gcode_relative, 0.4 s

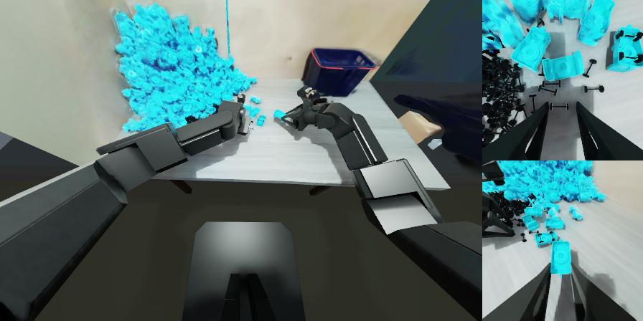R 648 -161 61, 56 62 -55, 75 -67 1, 29. L 617 35 14, 40 -10 -91, -25 -97 0, 43. Base. Camera 217 24 453, 49 0 -87, 1 -100 1

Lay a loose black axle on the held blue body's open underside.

T1 G91 G1 X0.0 Y0.0 Z0.0 A0.0 B0.0 C0.0 S22.8
T2 G91 G1 X-1.5 Y-2.9 Z-0.4 A-0.2 B-0.1 C-0.3 S24.1
